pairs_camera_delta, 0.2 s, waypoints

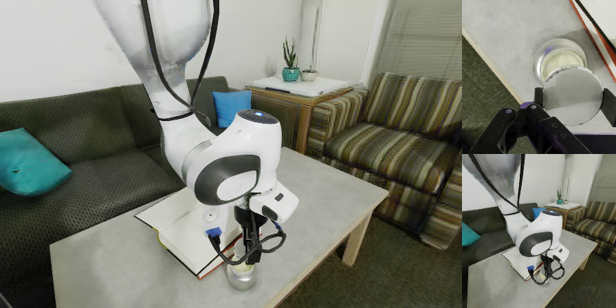R 41 230 553, -2 85 52, -7 -52 85, 64. Camera 574, -1 -89 -46

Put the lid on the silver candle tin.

position x=+1 y=-3 z=+8 rotation rx=+0.2 ry=-0.2 rz=-0.5 grip=-39
